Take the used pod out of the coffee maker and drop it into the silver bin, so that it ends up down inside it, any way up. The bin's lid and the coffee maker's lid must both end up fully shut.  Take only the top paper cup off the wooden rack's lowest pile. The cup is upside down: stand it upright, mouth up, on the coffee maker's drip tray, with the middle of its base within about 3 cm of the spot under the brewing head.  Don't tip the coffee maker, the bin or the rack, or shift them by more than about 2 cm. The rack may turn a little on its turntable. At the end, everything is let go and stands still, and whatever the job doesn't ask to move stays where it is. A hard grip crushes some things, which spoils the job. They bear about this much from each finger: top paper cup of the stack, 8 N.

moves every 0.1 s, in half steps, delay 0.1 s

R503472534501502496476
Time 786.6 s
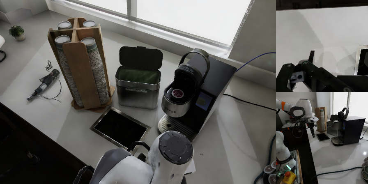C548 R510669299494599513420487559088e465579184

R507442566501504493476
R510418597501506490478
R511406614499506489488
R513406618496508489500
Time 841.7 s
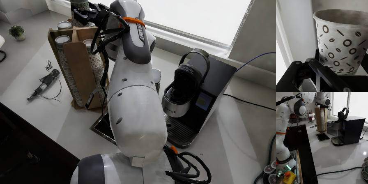C548 R442570426421483559444483419071e494588270

R525558367435486540500
R512572371433486543500
R513578375433488546500
R519576378432490547500
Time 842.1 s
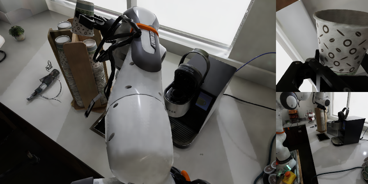C548 R445576411419483557458448426071e493579256

R535574381433494548500
R545570384435498550500
R558568387436500551500
R566566388438502552500
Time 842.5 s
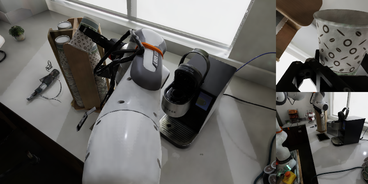C548 R449585400420482558476421443071e488574246

R577566390441506555500
R584568393442508556500
R593570395444510557500
R599572398444512557500
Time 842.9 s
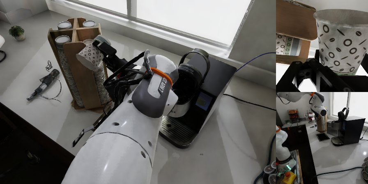C548 R461598387426481565503403475071e480571235

R606574401447514560500
R610576404449516561500
R610578407451518561500
R612580411455518559500
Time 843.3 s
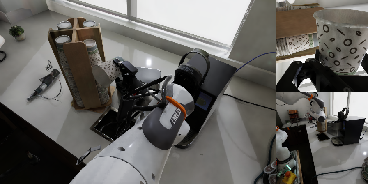C548 R477612377436483575529404503071e476570229

R612580414460520557500
R612580416461522556500
R609582420464524556500
R607582423466524555500
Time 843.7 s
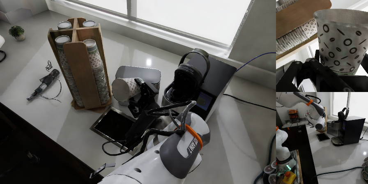C548 R494627367448486584554418520071e476569226

R604586426468524554500
R603588430469526552500
R602594434470526551500
R602602437469528550500
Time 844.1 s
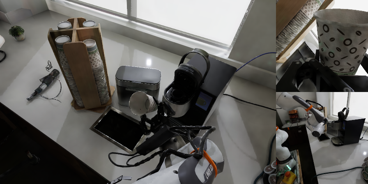C548 R509641357460491591574438526071e478569226

R600612440469528550500
R599618442469530550500
R594622444470530548500
R592624444470530548500
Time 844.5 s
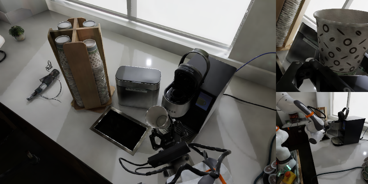C548 R523659349474499596589461524071e484570228

R589626447470532548500
R585628449471532546500
R578626472471532544500
R574624496474530541500
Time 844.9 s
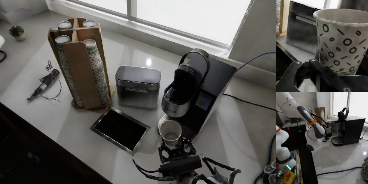C548 R534678341486510598598485516071e494571233

R555596544481524531500
R540570583489518522500
R521548612494512513500
R507534626497506510500
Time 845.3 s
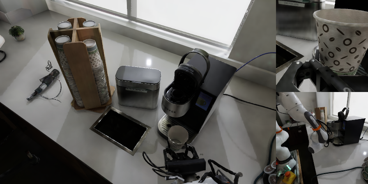C548 R540689348493516598600498508071e503575241

R502526622498506506500
R506520614499506504500
R508518606497506503500
R509516599499506502500
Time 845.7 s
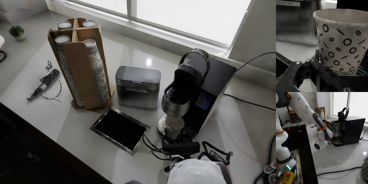C548 R539692365491517598600500509071e509580249

R509520589499508502500
R508526580499508502500
R507534553497508500500
R510540532498506499500
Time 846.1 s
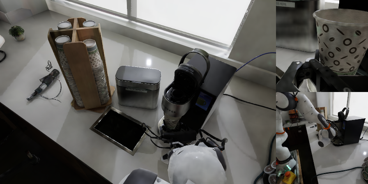C548 R538694377492517598600501508071e512584255

R510532513498506499500
R512520505500508500500
R510512501500508500500
R508512496498508499500
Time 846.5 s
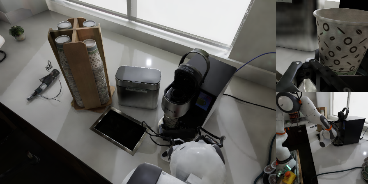C548 R539696379492517598600500508071e514586258

R508512496498506499500
R507508498498506499500
R507504498
R504500498
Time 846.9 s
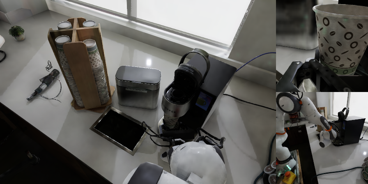C548 R539698379494517598600500506071e515587258

hold
hold
hold
R501496498
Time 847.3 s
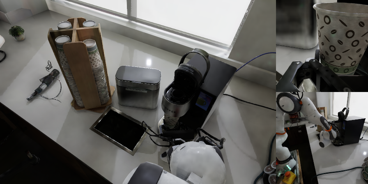C548 R540698379494518598600500506071e515587258

R501496498
R501496498
R501496498
hold
hold
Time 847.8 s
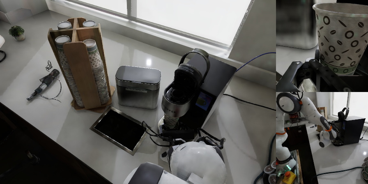C548 R540698379495517598600500505071e515587258

hold
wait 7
R497502497500500503513
R497502497500500503513
R497502497500500503511
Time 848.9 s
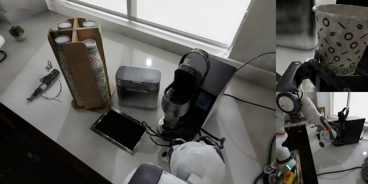C548 R540697379495517598600500505078e515587258

hold
R500498472
R501494446
R503488419
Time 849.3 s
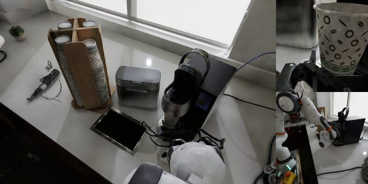C548 R540699377495519598600500505084e514586257

R503478403
R502466395
R500460398506498500500
R497458411506496500500
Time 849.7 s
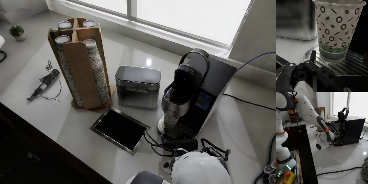C548 R542698365496520598600500504084e512583252

R492458425504496501500
R491460440506496502500
R492462451506496502500
R494466461506496502500
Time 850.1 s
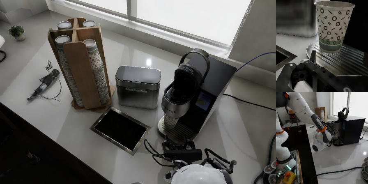C548 R542695354496520598600500504084e508578245

R496470468506496502500
R496472473507498501500
R498474477507498501500
R497474479507496504500
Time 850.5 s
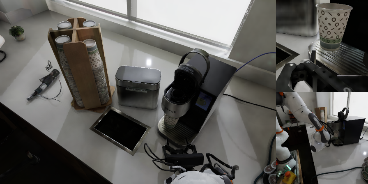C548 R542693349496520598600499504084e505576242

R498474480506496502500
R499476483506496502500
R499478489507498501500
R498478493507498501500
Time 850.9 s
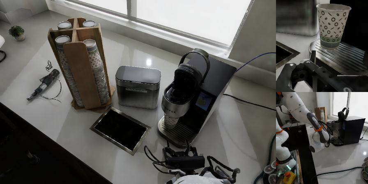C548 R542692347496521598600500504084e504575241

R497480497509496502500
R498482499509496502500
R500482500506496502500
R500484500506498502500
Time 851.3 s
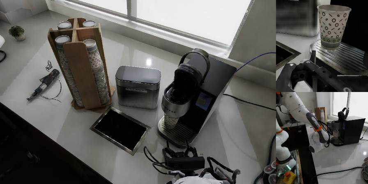C548 R541692347495519598600500505084e503575241

R502486501
R500490500
R498494499
hold
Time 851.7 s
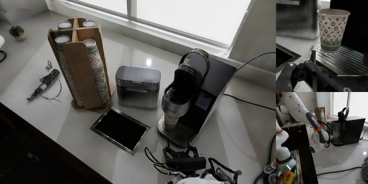C548 R541690347495517598600500505084e503575240

hold
hold
hold
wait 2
R469480500498484496460
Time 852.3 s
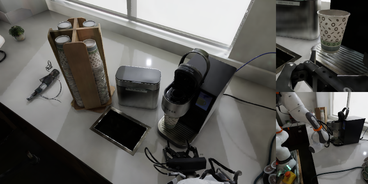C548 R541690346495517598600501505084e502574240

R436458498496466492460
R413438495495454488460
R404426493494452485460
R404426490493452481460
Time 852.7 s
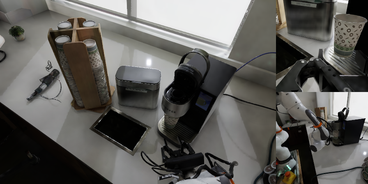C548 R531684346476520595597496525051e498573237

R407430487492452478467
R414438485491452474477
R420444483490454471487
R432450485490456468500
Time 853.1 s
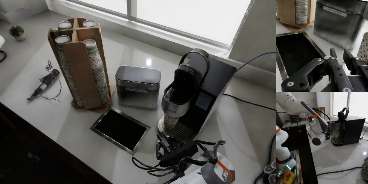C548 R519676344457527586587488547019e489570231

R442452488490458465500
R455454494491460464500
R464454499492462460500
R475458502494464458500
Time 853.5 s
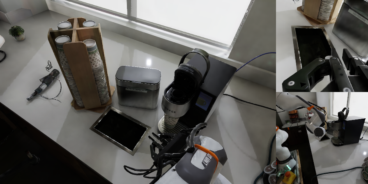C548 R510669339444542571569477568017e479569224

R483460504495464456500
R494462510496466455500
R501462514497468453500
R509462521499470452500
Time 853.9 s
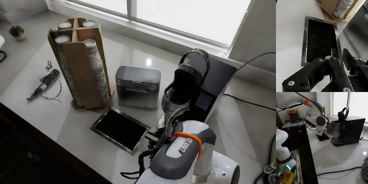C548 R507664337442556559549466580017e474569221

R515462526500470450500
R523460532501472449500
R529458537503472447500
R533454541504472446500
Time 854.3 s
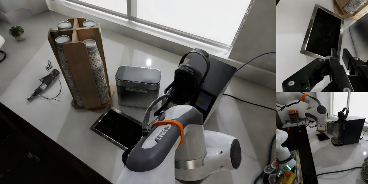C548 R508660337448569550530460586017e470570219

R536452544505470447500
R538450548508470447500
R540446552508468447500
R543444557510468448500
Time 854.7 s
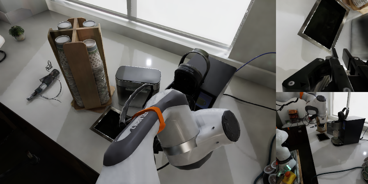C548 R514653340463582543505455589017e468570219

R544440560510466448500
R545436564513466448500
R547434568513466448500
R547432571513466448500
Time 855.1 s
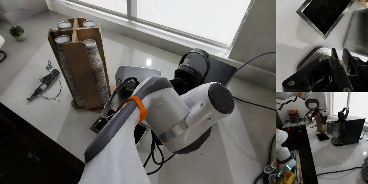C548 R520644345479589541481455587017e467570219

R548430574513466448500
R548428577511466449500
R548426580511464449500
R548422582508464450500
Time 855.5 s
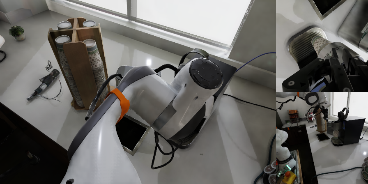C548 R526634351497591542458461582017e467570220

R547420587508464450500
R545416590510464451500
R543412591510464451500
R542410593510462451500
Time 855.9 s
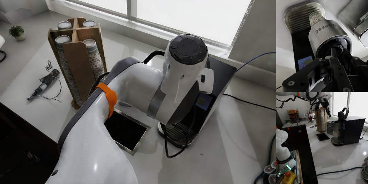C548 R531622359515588545439473574017e468570222

R541408594508462450500
R546404601508462450500
R550402608507464451500
R558416611507468461500
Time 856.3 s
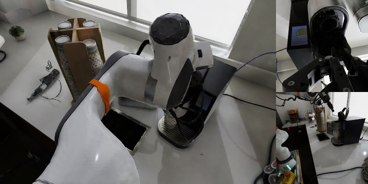C548 R536610366530582549426487566017e470570225

R561432614506472471500
R565444615507476480500
R554460598505480488500
R555470599505484494500
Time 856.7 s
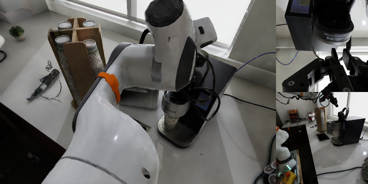C548 R544599378539576553419501559017e479570232

R558474601504486498500
R565476607504488501500
R553484589503492505500
R556494592504492508500
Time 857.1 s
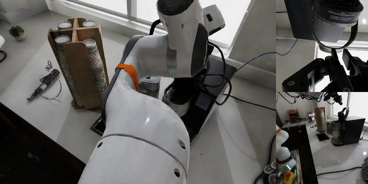C548 R552596387540573555417504556017e489572240

R555500596502492507500
R555502599502494507500
R560514603501494508500
R566524605499494510500
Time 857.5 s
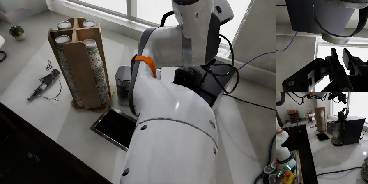C548 R559595395540573555417503556017e498576248

R561528593501494508500
R551550579497494510500
R542570564494494510500
R531578550491494511500
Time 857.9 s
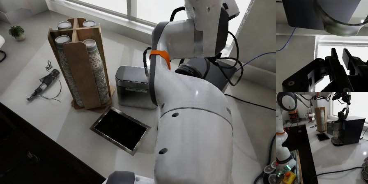C548 R567600405538575554417501556017e507584258

R523580538492494509500
R512562526494492508500
R504544514496492505500
R482520490497492503500
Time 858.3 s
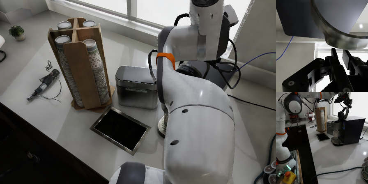C548 R569608407535578551417500556017e510587262

R465504468499492502500
R449496449499492502500
R440490434499494502500
R434496423499494502500
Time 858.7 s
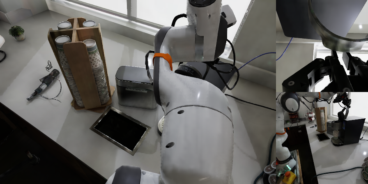C548 R564605403535578552417500556017e506583257

R430506418497494503500
R432520416497494503500
R432530416496494502500
R433540415496494502500
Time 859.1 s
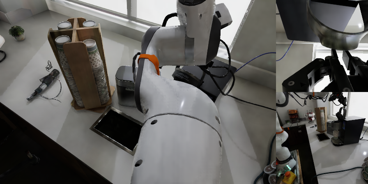C548 R555601393535578552417499556017e497576247

R435544416496494502500
R439550417497494500500
R442550420498494499500
R450550426500494497500
